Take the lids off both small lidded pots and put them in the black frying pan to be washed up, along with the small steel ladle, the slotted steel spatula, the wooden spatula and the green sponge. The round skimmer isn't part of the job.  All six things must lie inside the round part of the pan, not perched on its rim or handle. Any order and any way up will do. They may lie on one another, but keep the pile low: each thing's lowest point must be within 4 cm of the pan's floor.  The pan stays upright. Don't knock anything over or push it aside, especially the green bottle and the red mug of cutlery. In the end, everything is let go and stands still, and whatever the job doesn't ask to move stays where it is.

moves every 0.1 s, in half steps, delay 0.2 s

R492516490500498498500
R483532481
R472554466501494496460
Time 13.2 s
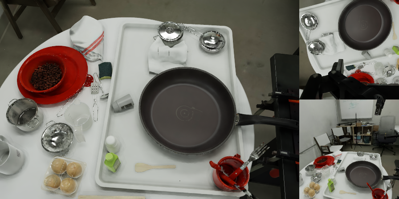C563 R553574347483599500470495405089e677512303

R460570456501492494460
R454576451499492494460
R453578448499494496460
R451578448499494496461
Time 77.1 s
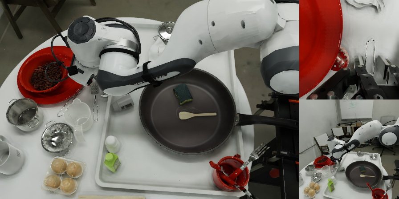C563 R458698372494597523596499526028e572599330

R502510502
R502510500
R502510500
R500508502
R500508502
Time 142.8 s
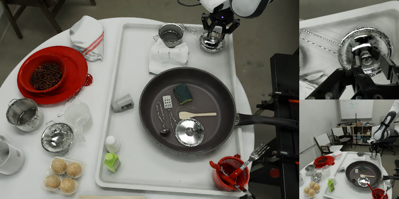C563 R564687409501600497597499474038e621535361

R496504501
hold
hold
hold
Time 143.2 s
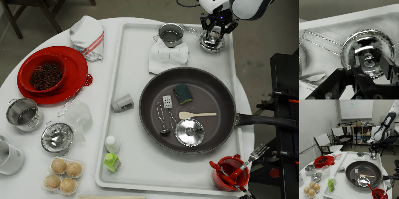C563 R563687410500600499597500476038e620535361

hold
hold
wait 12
R502498498500500500462
R502498498500500500462
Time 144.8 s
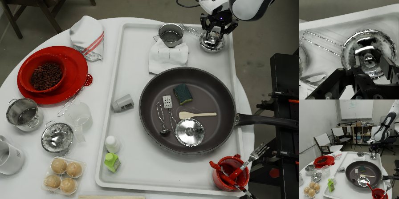C563 R563687410500600500597500475038e620536361

R502498498500500500465
R502498498500500500475
R502498500500500500481
R502498500500500500482
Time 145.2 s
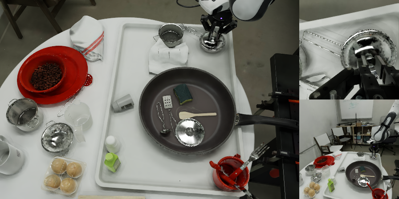C563 R563687410500600500597500475019e620536361

R502498500500500500482
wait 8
R498486498
R499474496
R497444485
R495418475
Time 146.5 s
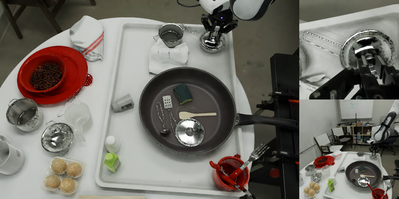C563 R564687410500600500597500475019e620535361

R492420448
R491430421
R490446402
R488466390494504497490
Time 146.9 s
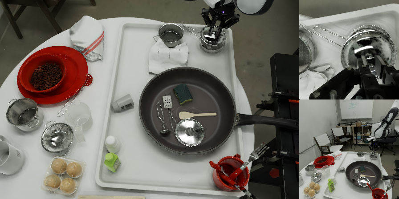C563 R562678408499600502597502476019e622529356

R488478390494504497490
R484486389
R485490420
R482492423
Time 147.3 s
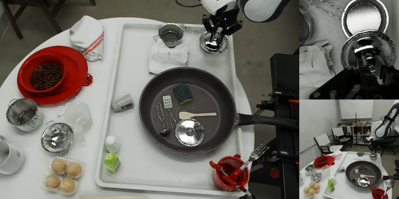C563 R560673394500600501597500477019e623523348

R478492423
R472494411
R475494428
R474492424
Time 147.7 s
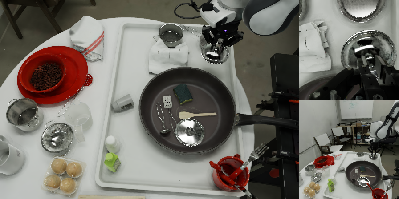C563 R559673382501600500597499477019e623521343

R474492422
R472492411
R475492430
R475492426
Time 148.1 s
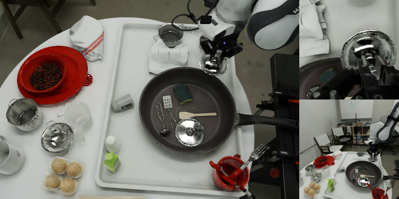C563 R556673371501600500597499477019e621520339

R474494422
R472496411
R475496430
R475506430
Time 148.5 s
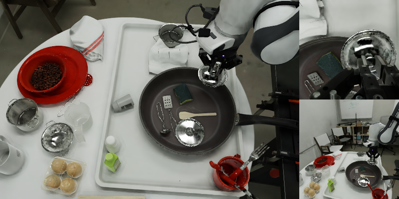C563 R554673359501600500597499476019e620518335

R473514428
R471526419
R474546432
R477560451
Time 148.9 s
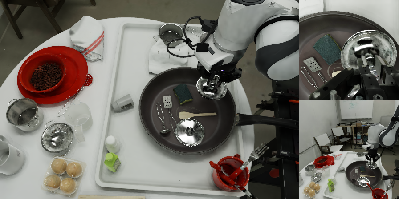C563 R552674348501600499597499476019e618518332

R479568472
R481568484
R478562490
R474552495
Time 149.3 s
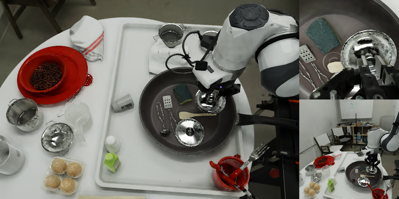C563 R551680340500600500597500476019e612521331

R472544499
R471538501
R473536501
R473536501
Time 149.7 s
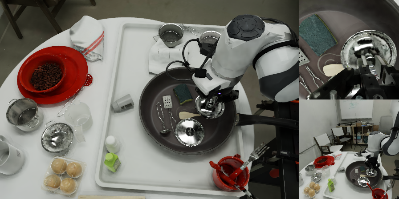C563 R552685338500600499597500475019e607524333

R476536499
R475532501
R477528502
R477522504
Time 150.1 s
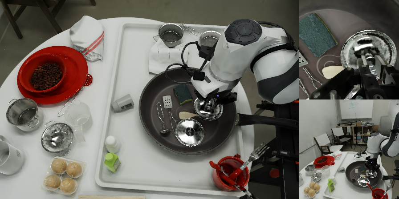C563 R551688338500600499597500475019e605526334

R477518504
R477516504
R477516504
R481514503
